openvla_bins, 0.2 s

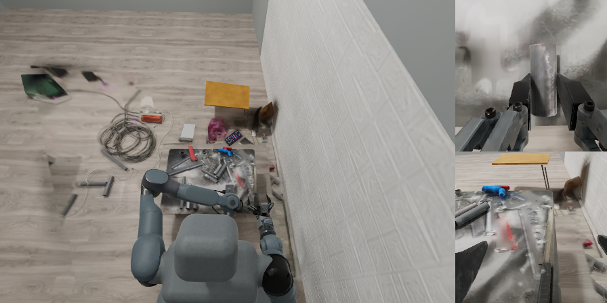R 165 245 1352, -12 -65 75, 99 -9 8, 101. L 8 300 1425, -1 21 98, 100 0 1, 24. Camera 1403, 1 -51 -86

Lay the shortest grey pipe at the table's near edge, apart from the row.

128 128 128 128 128 128 255 128 130 131 128 128 128 95
